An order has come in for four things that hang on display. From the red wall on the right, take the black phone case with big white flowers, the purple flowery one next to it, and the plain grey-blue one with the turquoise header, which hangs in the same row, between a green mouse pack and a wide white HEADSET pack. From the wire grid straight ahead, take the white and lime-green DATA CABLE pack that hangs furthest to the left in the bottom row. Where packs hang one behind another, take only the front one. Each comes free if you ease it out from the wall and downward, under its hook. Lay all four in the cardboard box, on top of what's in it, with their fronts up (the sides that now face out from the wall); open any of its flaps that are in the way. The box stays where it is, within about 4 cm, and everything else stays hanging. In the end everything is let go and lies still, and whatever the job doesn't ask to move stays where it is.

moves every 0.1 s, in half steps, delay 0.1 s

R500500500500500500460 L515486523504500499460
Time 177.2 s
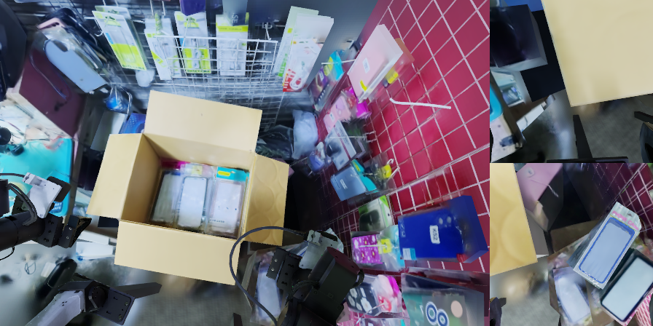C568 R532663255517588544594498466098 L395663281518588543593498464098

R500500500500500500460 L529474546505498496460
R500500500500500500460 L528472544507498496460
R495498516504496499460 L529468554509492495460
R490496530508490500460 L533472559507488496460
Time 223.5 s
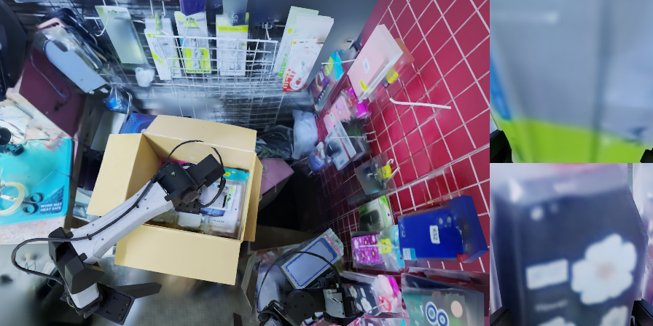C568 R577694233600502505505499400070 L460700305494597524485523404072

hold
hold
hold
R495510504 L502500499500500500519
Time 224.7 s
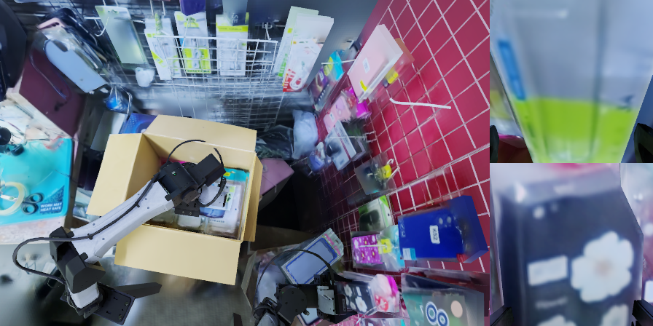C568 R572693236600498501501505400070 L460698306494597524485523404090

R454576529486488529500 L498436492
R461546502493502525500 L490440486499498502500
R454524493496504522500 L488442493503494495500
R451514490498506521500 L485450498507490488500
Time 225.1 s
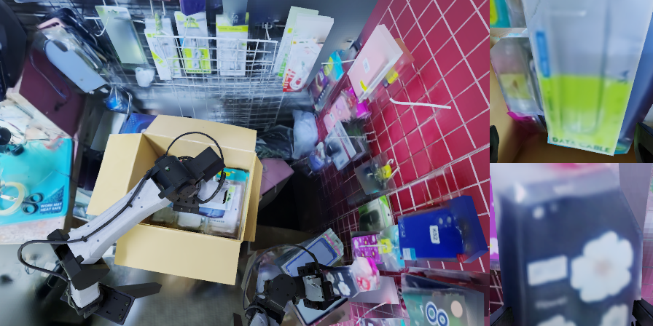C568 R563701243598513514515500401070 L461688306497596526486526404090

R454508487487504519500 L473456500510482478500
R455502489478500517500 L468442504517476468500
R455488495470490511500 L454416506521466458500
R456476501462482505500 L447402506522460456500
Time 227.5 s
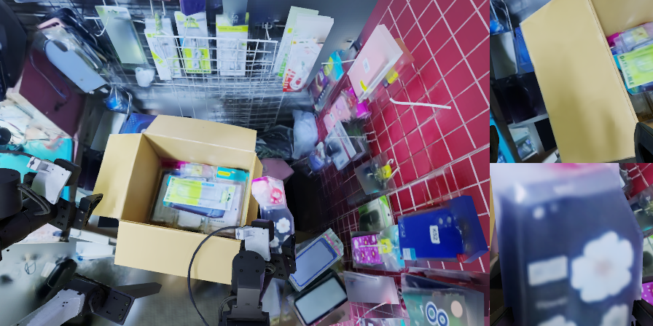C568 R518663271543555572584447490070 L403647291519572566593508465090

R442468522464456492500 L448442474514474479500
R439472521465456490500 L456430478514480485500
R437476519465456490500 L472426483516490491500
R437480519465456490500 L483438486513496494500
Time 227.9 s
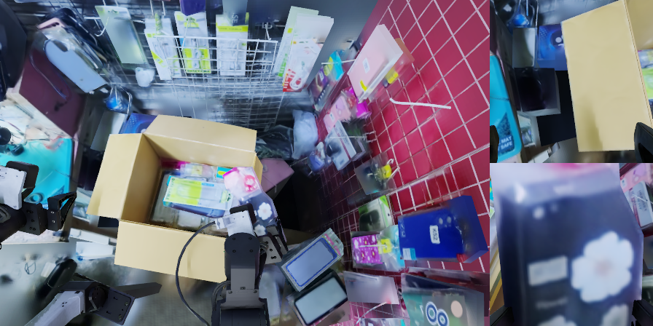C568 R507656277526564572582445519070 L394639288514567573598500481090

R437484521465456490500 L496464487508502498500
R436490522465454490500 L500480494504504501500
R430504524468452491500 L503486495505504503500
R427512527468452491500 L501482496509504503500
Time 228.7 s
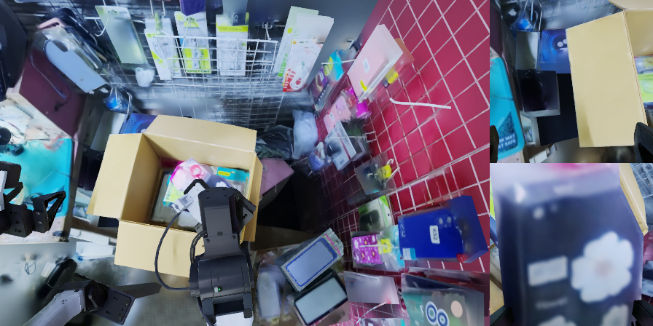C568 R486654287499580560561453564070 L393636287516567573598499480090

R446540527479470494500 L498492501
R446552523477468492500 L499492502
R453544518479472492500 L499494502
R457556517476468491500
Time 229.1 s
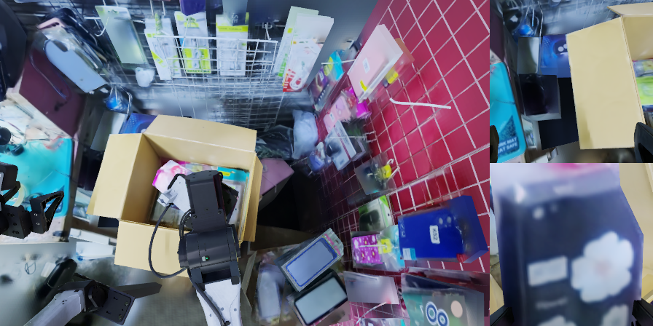C568 R478659291491585552550458576070 L393635287516565574598500479090

R461564516474464489500
R475578520469460488500
R489590524465456488500 L498504501
R500570513472468490500 L498504501
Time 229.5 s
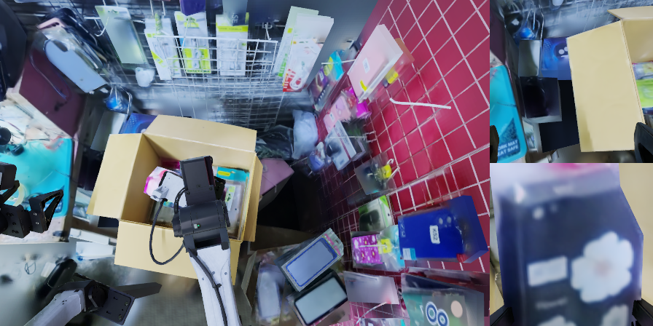C568 R470670296484591538531468590070 L393634287516564575598500479090

R516568510474476491500 L498504501
R531566507475482493500
R538568514475484493500
R535580512473486494500
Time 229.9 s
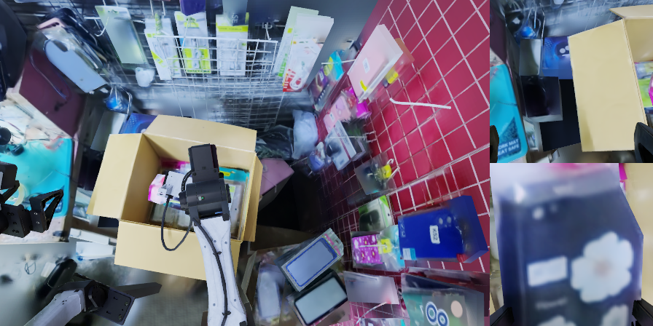C568 R473679300482594527520476595070 L393635287515565575598500480090

R526580504473490494500
R517566495475492493500
R512558490477494494500
R511554488477498494500
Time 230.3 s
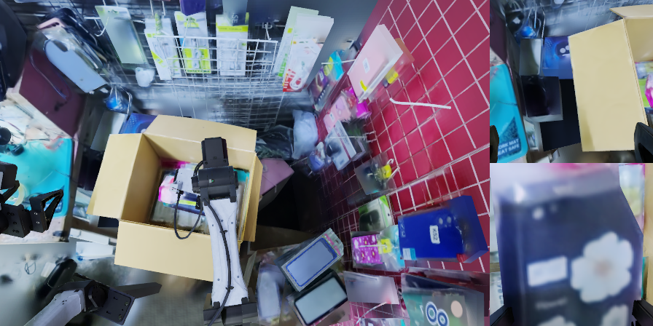C568 R475688303482597519515484598070 L393635287515565575598500480090

R511550488479500494500
R512548486479500494500
R512546486479502494500
R512548486479502494500
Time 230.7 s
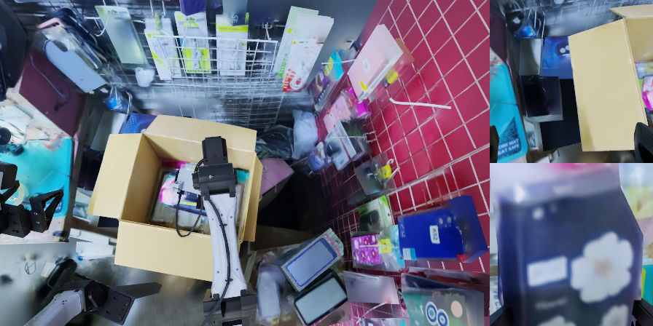C568 R475691303482597516514487598070 L393635287515565575598500480090

R512548486479502494500
R512548484479502494500
R512546484479502494500
R512542484481502493500
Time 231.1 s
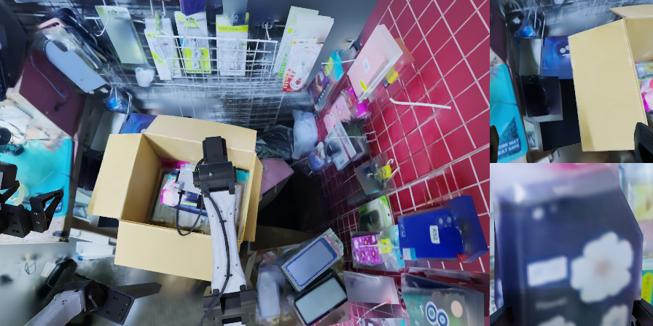C568 R475694303482598513514489598070 L393635287515565575598500480090

R512536486484502495500
R512532486484502495500
R512528486486502494500
R512528486486502494500
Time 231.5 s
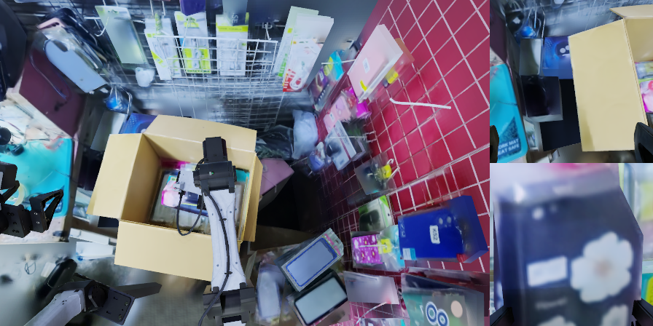C568 R475695303483598512514491599070 L393635287515565575598500480090

R512526486486502494500
R512526486486502496500
R511518488490502495500
R508506491494500495500
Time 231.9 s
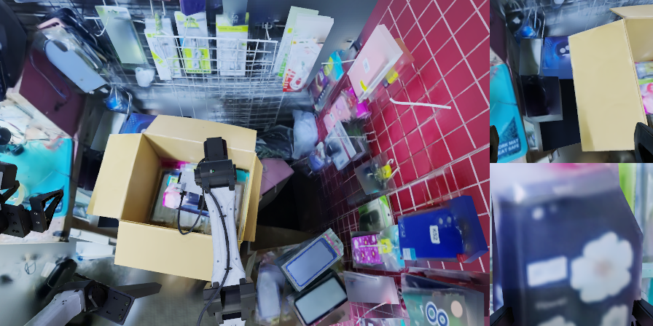C568 R476698302483598507514495599070 L393635287515565575598500480090

R505500494
R503500497
hold
hold
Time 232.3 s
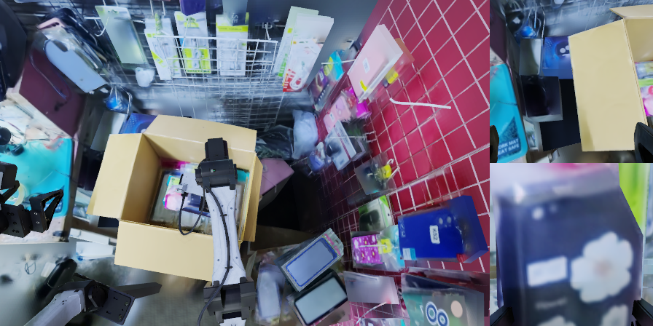C568 R477699301485599505515497599070 L393635287515565575598500480090

hold
hold
R499498502502500501517
R499498502502500501517
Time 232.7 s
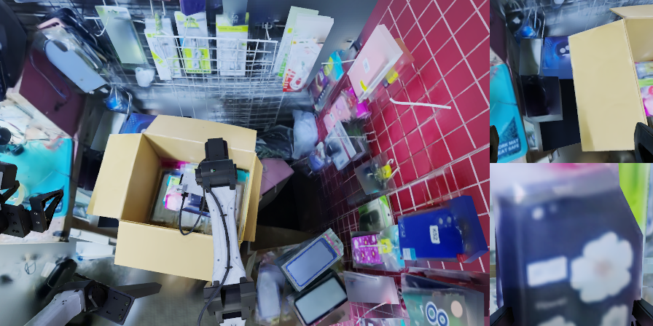C568 R477699301485599505514497599072 L393635287515565575598500480090

R499500502502500501511
hold
hold
R499496502
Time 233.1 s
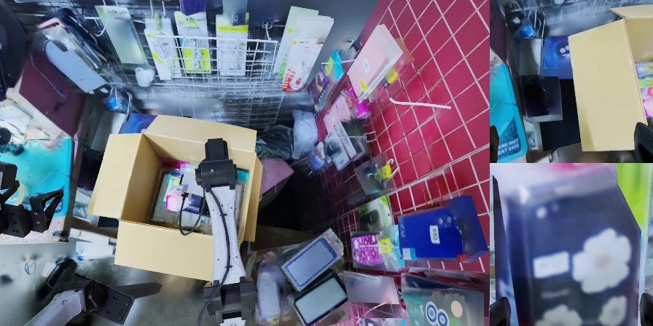C568 R477699301485599505514497599086 L393635287515565575598500480090

R498464501509500503500
R499430496518500503500
R500396494526502504500
R503368491535506506500
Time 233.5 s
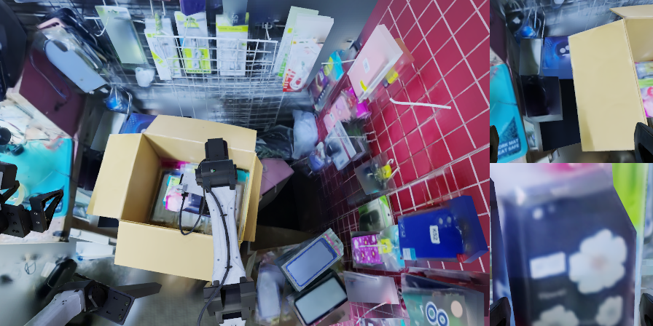C568 R477696302485598509514493599086 L393635287515565575598500480090

R516368491537516505500
R527384494537528503500
R539408503535540504500
R545428511534546502500
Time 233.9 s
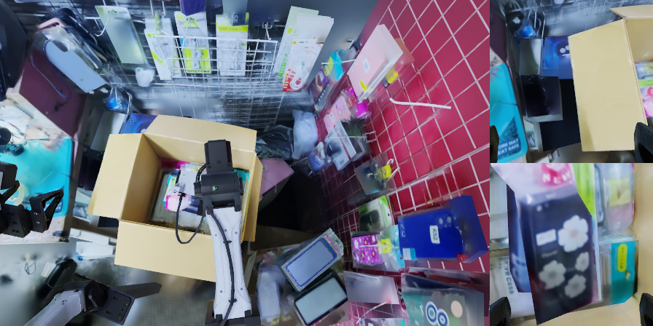C568 R479677300484595528522475594086 L393635287515565575598500480090

R550438514534550502500
R553438517539552503500
R557432514540554502500
R558426512543554504500
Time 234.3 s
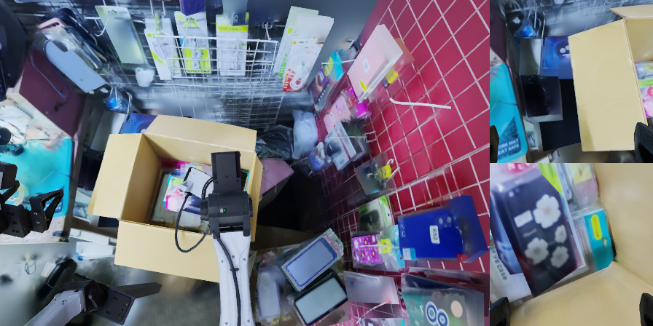C568 R487671298492590543541464584086 L393635287515565575598500480090

R560424511545554503500
R561426507545554503500
R562430506547554502500
R564430505547554502500
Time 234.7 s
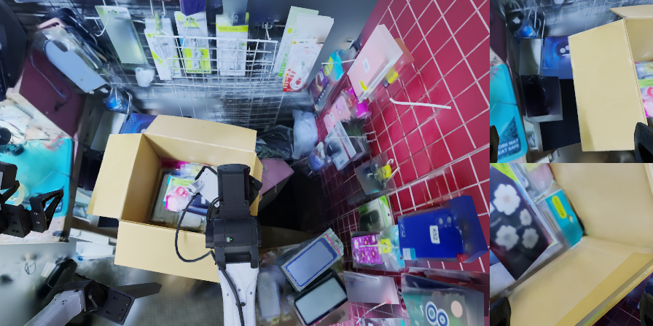C568 R495663297503581558559451565086 L393635287515565575598500480090

R566432503549554504500
R568432504549554504500
R570438502552554505500
R570438502552554505500
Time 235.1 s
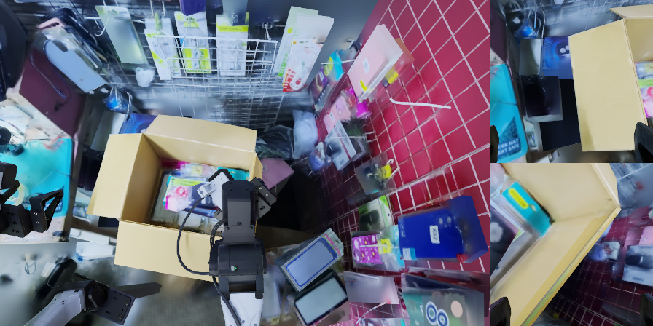C568 R503658294517571568571443541086 L393635287515565575598500480090

R571442499554554505500
R571442499554554505500
R575448498556554504500
R574452496556554504500
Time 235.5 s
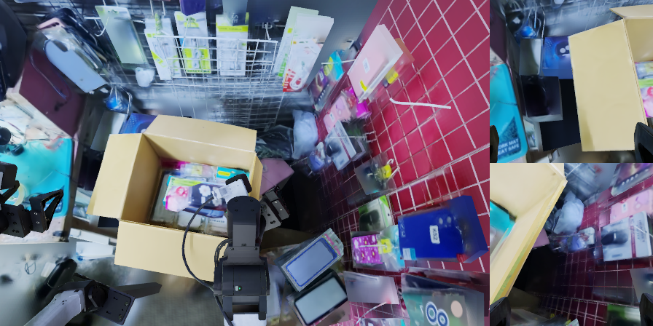C568 R512657291533559574577438515086 L393635287515565575598500480090

R575458494556554504500
R575458492557554503500
R576460489559556503500
R577462485559556503500
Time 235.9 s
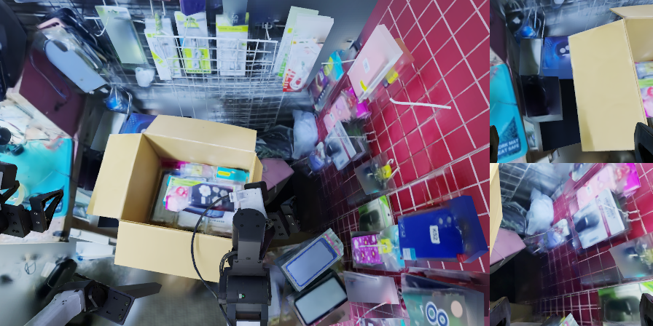C568 R522659288550547573577438487086 L393635287515565575598500480090

R576464481561554502500
R577464477561554502500
R575464473563554502500
R573464471563554502500
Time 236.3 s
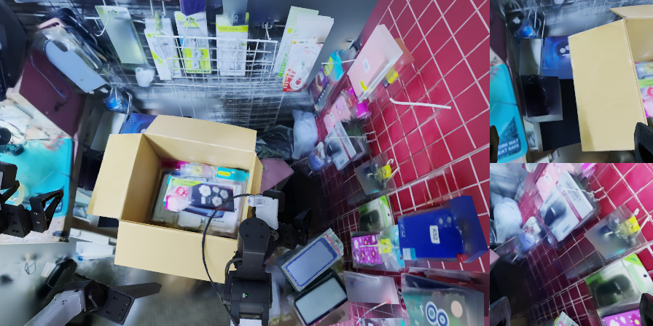C568 R532662285566535566571442460086 L393635287515565575598500480090

R571468466565554501500
R570470462565554501500
R569472458565552499500
R566474457566552499500
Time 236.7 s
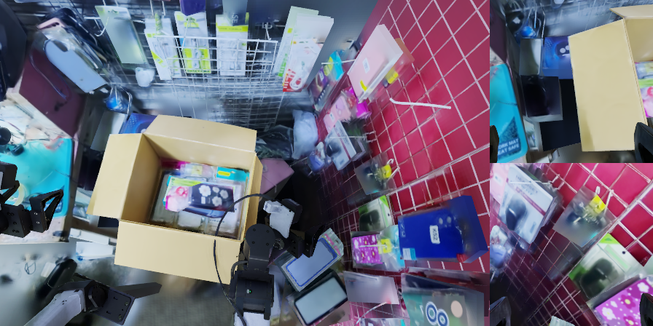C568 R541665281579525556560450437086 L393635287515565575598500480090

R564480457565552499500
R564488457563552500500
R561496454562552498500
R556500451561552496500
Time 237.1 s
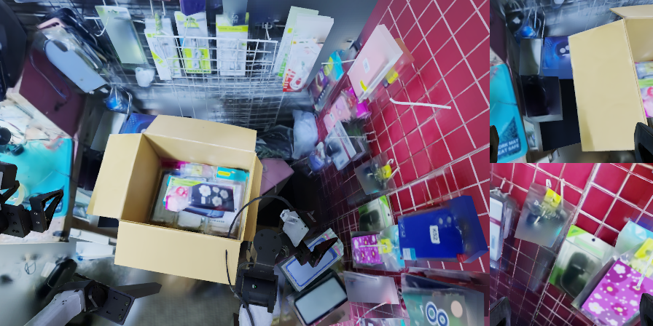C568 R551668274591513539541467415086 L393635287515565575598500480090

R549506449561550496500
R545508449561552494500
R542522452556550493500
R539530457551548495500
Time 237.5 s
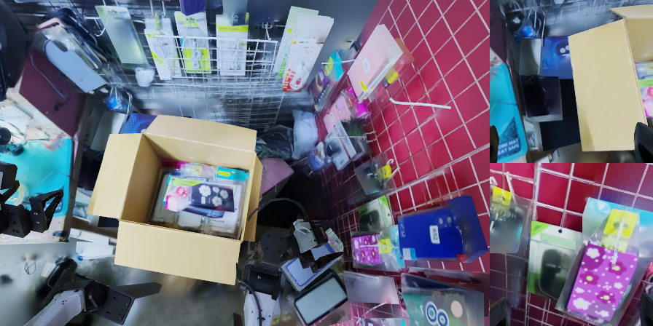C568 R558674268598506519520483403086 L393635287515565575598500480090

R529522464543538495500
R530506470538530495500
R534498475534522494500
R538500480528518496500
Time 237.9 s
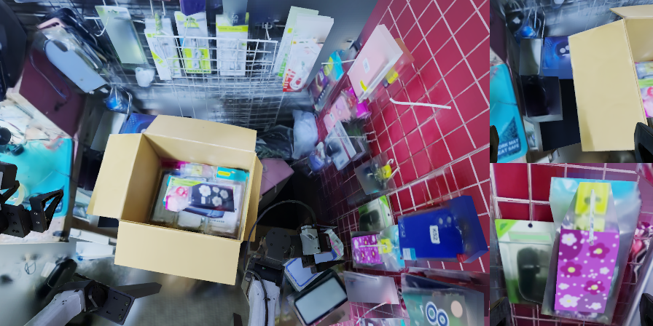C568 R563680265600503505505493400086 L393635287515565575598500480090

R531502486522514495500
R522496491520512496500
R520492496518508497500
R520486498518506497500
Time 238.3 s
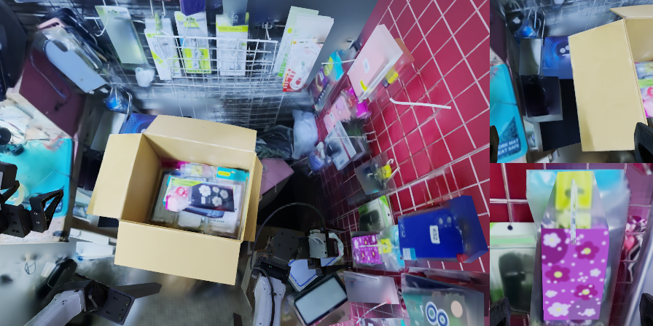C568 R568682262600503500500496400086 L393635287515565575598500480090

R521484500517504495500
R522484504517504495500
R521484506515502495500
R515480508515502495500
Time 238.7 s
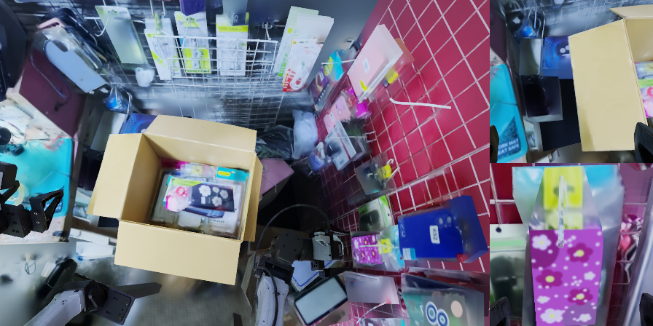C568 R570683261600503497497497400086 L393635287515565575598500480090

R509478510515500495500
R507480508513500496500
R507482508513500496500
R506482506513502496500
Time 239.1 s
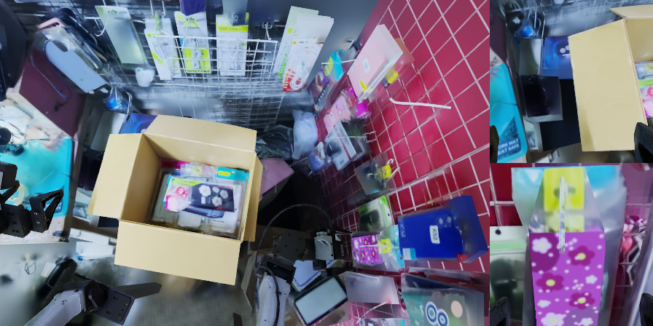C568 R571682261600503498498498400086 L393635287515565575598500480090

R506482506513502496500
R504486505511502496500
R502492501508502498500
hold
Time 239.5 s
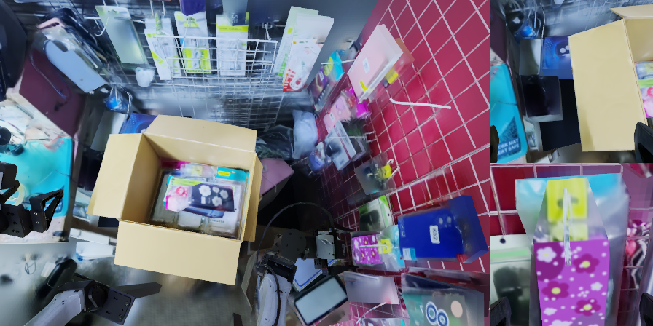C568 R572680263600501498498502400086 L393635287515565575598500480090

hold
hold
hold
hold
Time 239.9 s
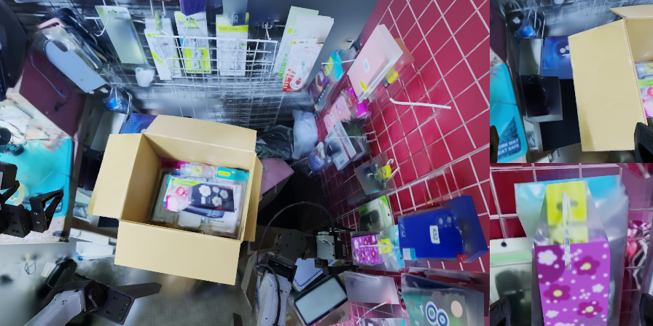C568 R572680263600501498498503400086 L393635287515565575598500480090

hold
R520504498
R539506498
R535506500
R533506505
R528504508502494499500
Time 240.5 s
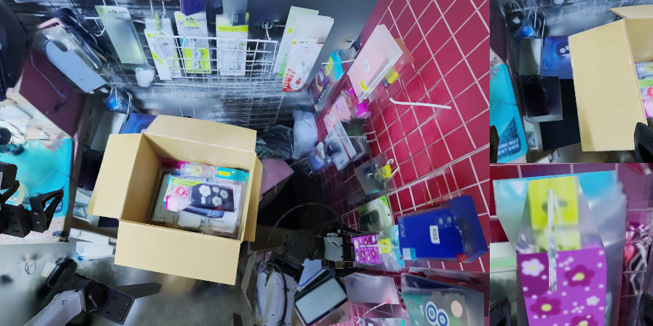C568 R577681261600501494494503400086 L393635287515565575598500480090

R526502509502494499500
R525502507
R522498510500494500500
R519498509500494500500
